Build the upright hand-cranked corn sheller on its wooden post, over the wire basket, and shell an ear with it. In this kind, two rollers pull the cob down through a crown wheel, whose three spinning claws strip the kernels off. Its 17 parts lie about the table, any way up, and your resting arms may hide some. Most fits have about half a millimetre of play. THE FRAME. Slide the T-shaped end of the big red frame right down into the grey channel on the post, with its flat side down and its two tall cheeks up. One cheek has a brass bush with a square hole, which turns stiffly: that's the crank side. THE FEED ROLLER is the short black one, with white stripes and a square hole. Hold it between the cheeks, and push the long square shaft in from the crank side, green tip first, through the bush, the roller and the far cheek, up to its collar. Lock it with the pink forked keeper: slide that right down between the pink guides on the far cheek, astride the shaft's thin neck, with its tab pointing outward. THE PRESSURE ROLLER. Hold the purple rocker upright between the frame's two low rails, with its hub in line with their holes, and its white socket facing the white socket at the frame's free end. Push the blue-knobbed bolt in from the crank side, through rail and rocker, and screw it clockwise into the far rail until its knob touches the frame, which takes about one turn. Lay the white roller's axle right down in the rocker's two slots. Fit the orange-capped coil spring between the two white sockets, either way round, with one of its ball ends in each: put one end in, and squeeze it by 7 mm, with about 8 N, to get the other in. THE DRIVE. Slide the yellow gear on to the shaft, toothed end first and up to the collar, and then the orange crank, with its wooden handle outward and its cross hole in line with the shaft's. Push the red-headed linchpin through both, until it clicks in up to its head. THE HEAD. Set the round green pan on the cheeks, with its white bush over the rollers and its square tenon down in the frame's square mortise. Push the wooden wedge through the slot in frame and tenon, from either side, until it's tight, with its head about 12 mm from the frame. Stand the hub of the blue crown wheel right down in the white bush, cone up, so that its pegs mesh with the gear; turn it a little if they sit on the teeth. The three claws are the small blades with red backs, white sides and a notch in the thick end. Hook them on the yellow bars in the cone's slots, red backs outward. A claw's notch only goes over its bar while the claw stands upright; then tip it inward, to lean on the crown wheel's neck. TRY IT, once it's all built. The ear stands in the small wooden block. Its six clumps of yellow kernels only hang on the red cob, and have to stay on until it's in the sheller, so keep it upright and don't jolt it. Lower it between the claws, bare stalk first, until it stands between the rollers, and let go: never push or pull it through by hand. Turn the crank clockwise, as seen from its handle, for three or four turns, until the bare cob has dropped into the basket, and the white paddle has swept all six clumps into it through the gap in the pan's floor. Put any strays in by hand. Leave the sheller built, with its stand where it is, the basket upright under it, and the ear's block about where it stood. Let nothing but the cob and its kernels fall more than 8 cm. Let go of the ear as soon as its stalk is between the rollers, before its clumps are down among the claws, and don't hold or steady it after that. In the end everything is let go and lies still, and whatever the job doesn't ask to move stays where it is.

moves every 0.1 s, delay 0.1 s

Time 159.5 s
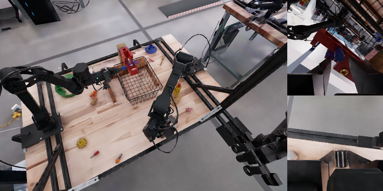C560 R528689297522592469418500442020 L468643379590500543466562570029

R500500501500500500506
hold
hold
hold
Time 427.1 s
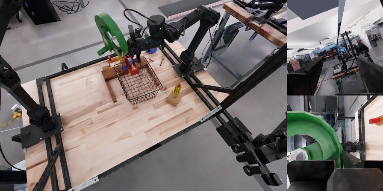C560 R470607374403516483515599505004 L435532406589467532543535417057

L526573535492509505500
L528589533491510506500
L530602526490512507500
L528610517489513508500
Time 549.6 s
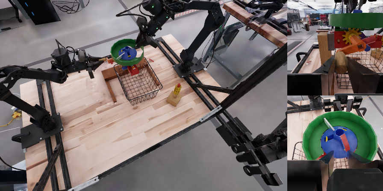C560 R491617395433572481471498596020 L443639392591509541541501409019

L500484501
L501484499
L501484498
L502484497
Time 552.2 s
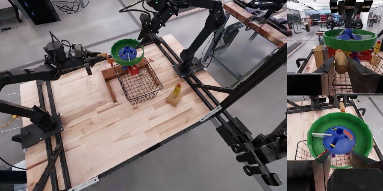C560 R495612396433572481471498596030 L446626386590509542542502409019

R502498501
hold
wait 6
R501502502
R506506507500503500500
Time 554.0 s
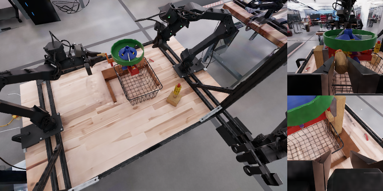C560 R515636416436576507510500599030 L446626386590509542542502409019

R531553527500520498500
R529551524500519498500
R525546520500516498500
R520538516500514499500
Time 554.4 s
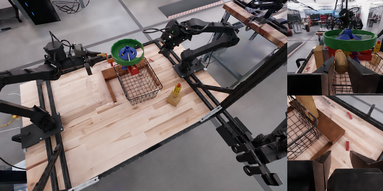C560 R528656427442578524537499593030 L446626386590509542542502409019

R514529511500510500500
R508517506500506500500
R503507503
hold
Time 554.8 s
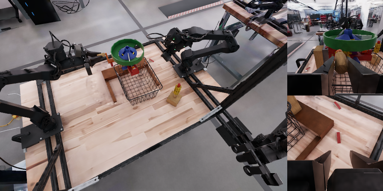C560 R533665431445577531548499588030 L446626386590509542542502409019

hold
hold
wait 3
R498500500
R494505501
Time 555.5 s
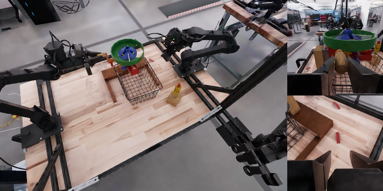C560 R533665431445577531549499587030 L446626386590509542542502409019

R488509503
R483514505
R480517507
R480520509
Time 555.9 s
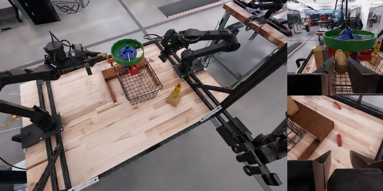C560 R528669432445577531549499587030 L446626386590509542542502409019

R482521510
R486521511500500501500
R490522510
R493519509501500501500
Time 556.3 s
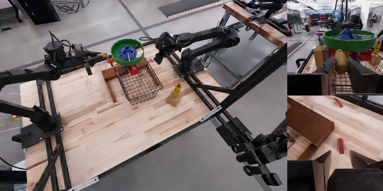C560 R521679436446578531549499587030 L446626386590509542542502409019

R495514506
R498508504
R500503502
hold
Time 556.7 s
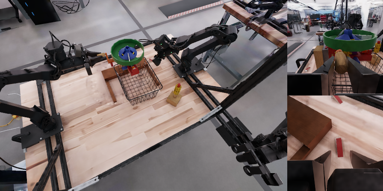C560 R520684438445577532549499587030 L446626386590509542542502409019

hold
hold
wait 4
R496503501
R490512505501500499500
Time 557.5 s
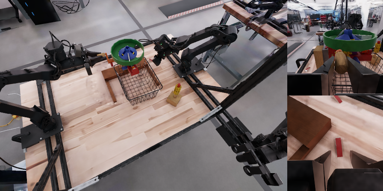C560 R520684438445578532549499587030 L446626386590509542542502409019

R486518507501501498500
R489517506
R495508503
R500503500
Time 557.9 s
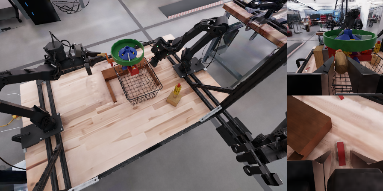C560 R515689440446578533549497587030 L446626386590509542542502409019

R500500500
hold
hold
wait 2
R500500500501500500470
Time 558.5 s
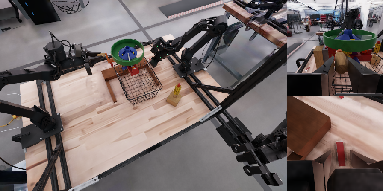C560 R515690440447578533549497587030 L446626386590509542542502409019

R500501499501500500470
R501501500500500500482
R501500500500500500490
R501500500500500500490
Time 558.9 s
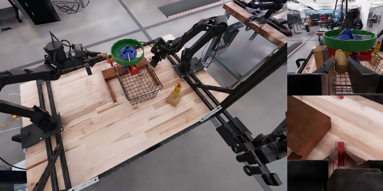C560 R515690440447578533549497587011 L446626386590509542542502409019

R500500499500500500490
hold
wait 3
R500498501502498499490
R501492502506495497490
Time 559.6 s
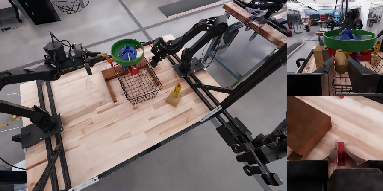C560 R515690440447578533549497587011 L446626386590509542542502409019

R502484503512490494490
R502476504517486492490
R506472504519483490490
R509469503520482489490
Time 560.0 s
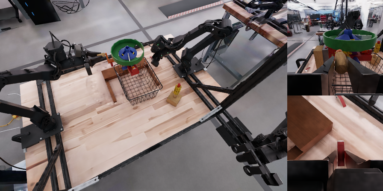C560 R516685441448577537537481591011 L446626386590509542542502409019

R512469502520483489490
R512472502519485490490
R511478502515488492490
R508486502509493495490
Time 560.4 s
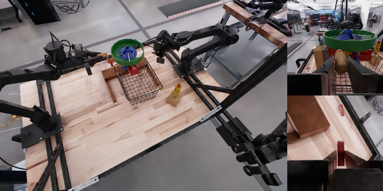C560 R520673442449573544510454588011 L446626386590509542542502409019

R503494500503497498490
R501498500
R499498500
hold
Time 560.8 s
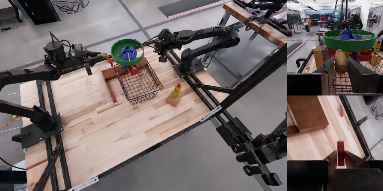C560 R522670443449572546502447585011 L446626386590509542542502409019

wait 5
R499499500501499500490
R498495499503497498490
R496490497505493496490
R492484495507489495490
R489480493510486493490
R488477491513484491490
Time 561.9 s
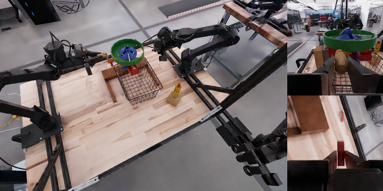C560 R520665441447572546489441580011 L446626386590509542542502409019

R487472489515481490490
R485468487516479490490
R485466484518477489490
R485464482520475488490
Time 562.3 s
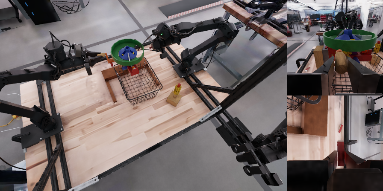C560 R514654436444570545461430560011 L446626386590509542542502409019

R485461480522474488490
R485460478523473488490
R486460476524472488490
R488459475525472488490
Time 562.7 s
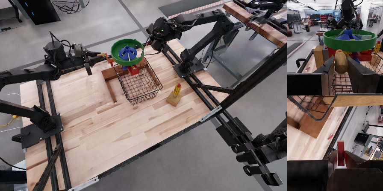C560 R508638428438566543434427517011 L446626386590509542542502409019

R490459473525473489490
R491459473526473490490
R493461472526473490490
R495463473526474491490
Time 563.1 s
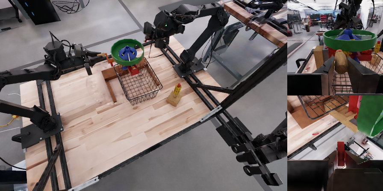C560 R504622417431561539427441465011 L446626386590509542542502409019

R497464473526476492490
R499466474525477493490
R501468476523479494490
R502471478521481496490
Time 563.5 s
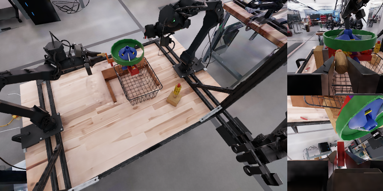C560 R502609407425556535439464429011 L446626386590509542542502409019

R502474480520483496490
R502478482518484497490
R503481485516487498490
R503484488512490499490
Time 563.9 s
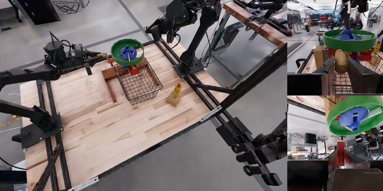C560 R503598398419551529461491408011 L446626386590509542542502409019

R502489492509493499490
R501494496505496499490
R501497498
hold
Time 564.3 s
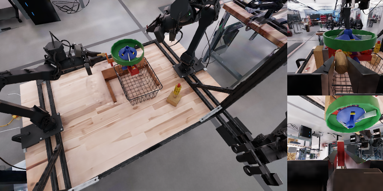C560 R504594395417549527470502405011 L446626386590509542542502409019

hold
hold
hold
R497503498
R490510495
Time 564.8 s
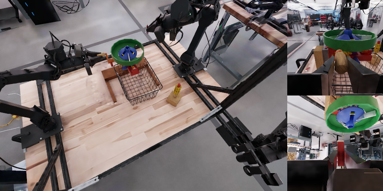C560 R504594395417549527470503405011 L446626386590509542542502409019

R482520491
R475529488
R472534489
R473536492
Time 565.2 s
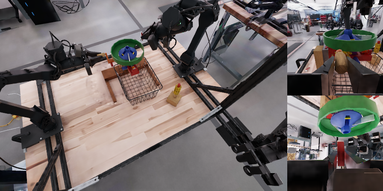C560 R497603391417549528470502405011 L446626386590509542542502409019

R476534495
R481528497
R489518499
R496507500
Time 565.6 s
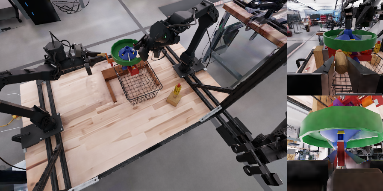C560 R488615389418550528469502405011 L446626386590509542542502409019

hold
hold
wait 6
R501502500500500501490
R500504499
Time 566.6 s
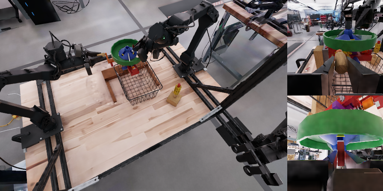C560 R487616389418550527470502405011 L446626386590509542542502409019

R500504500
hold
hold
hold
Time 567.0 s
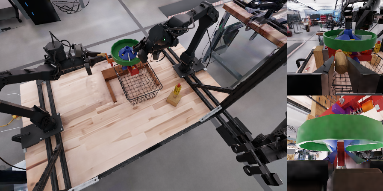C560 R487618389417549527470502405011 L446626386590509542542502409019

hold
hold
R500500500499500501490
R500499501
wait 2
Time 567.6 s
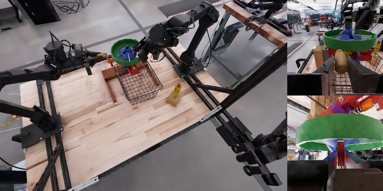C560 R487618389417549527470501405011 L446626386590509542542502409019

hold
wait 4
R500503500
R500504500
R500504499
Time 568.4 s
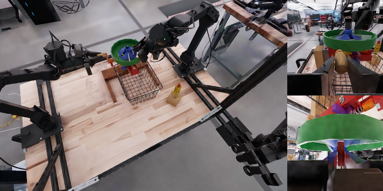C560 R487618390417549527470501405011 L446626386590509542542502409019

R500503500
R500504500
R500503499
R500504499
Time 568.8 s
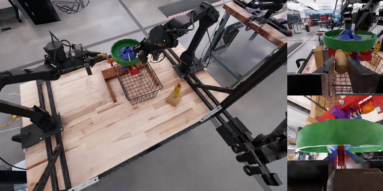C560 R487619390417549527470501405011 L446626386590509542542502409019

R500505500
R500504500
hold
hold
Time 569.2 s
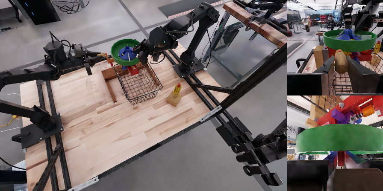C560 R487621389417549527470501405011 L446626386590509542542502409019

hold
hold
R499500500498500494490
R498500500496500488490
R498499500494499485490
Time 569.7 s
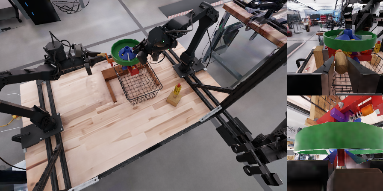C560 R487621389419553527469501405011 L446626386590509542542502409019

R498501501495499484490
R497500500495500485490
R498500500495500485490
R499500500497500491490
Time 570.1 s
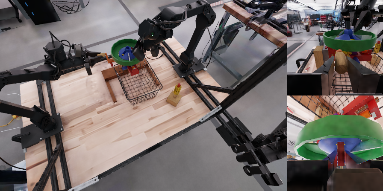C560 R486621390433571522469501405011 L446626386590509542542502409019

R500499500498500497490
hold
hold
hold
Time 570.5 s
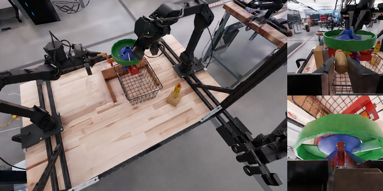C560 R486621390437575521469501405011 L446626386590509542542502409019

hold
R500500500500500500514
R499500500500500500510
R500499500500500500507
hold
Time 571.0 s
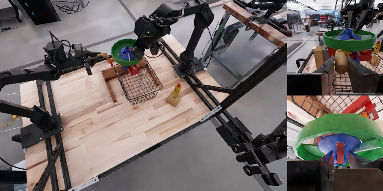C560 R486621390437575521469500405021 L446626386590509542542502409019

hold
hold
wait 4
L502498496
L504497491
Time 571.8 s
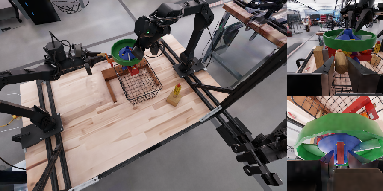C560 R486621390437575521469500405020 L446626386590509542542502409019

L506497488
L506498487
L506501488
L505503488
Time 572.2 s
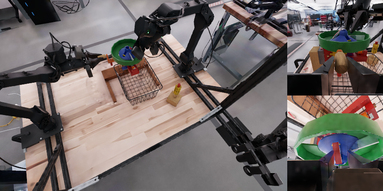C560 R486621390437575521469500405020 L448625382590509542542502409019

L505505488499500500490
L506506488
L505508489
L504509490
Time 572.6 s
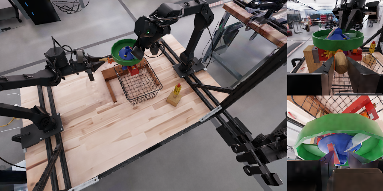C560 R486621390437575521469501405020 L450627377590509543543502410019

L504510491
L504512491
L503513493
L502515494
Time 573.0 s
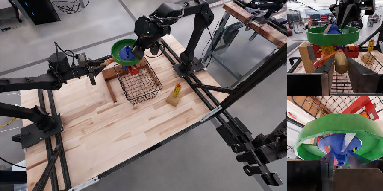C560 R486621390437575521469501405020 L451630374590509543543502410019

L501515497
L501516498
L501516499
L500516500
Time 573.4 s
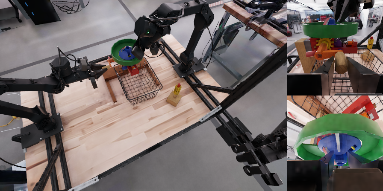C560 R486621390437575521469501405020 L452635373590508543543503410019

L499515502
L498517504
L497515506
L497514507
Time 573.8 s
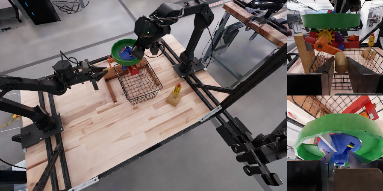C560 R486621390437575521469501405020 L451641374590508542542502409019

L496512508
L495512509
L495510509
L496508508
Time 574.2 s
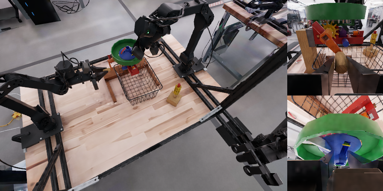C560 R486621390437575521469501405020 L450644376590508542542502409019

L496507507
L498505505
L498504503
L498503504
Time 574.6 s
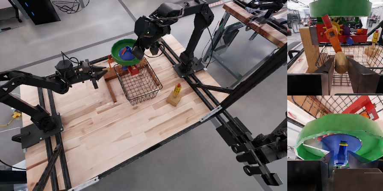C560 R486621390437575521469501405020 L449646379590508542542502409019

L497503505
L498503505
L498503505
L498502504
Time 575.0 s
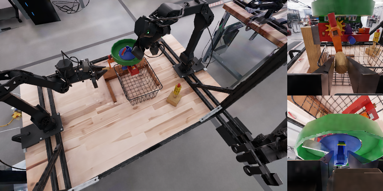C560 R486621390437575521469501405020 L448646381591508542542502409019

L499502502
hold
L500502500
L500502500
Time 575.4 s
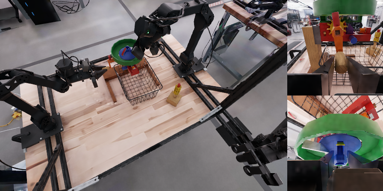C560 R486621390437575521469501405020 L448646381591508542542502409019

L499502500
hold
R505495498
R514484496
R517482495
R510488497
R503498499
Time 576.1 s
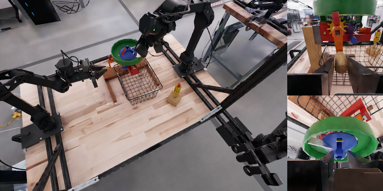C560 R491616388437575520470501405020 L448647381591508542542502409019

R500500500
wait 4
R499499503498502500500
R497497510491508501500
R495493519483515504500
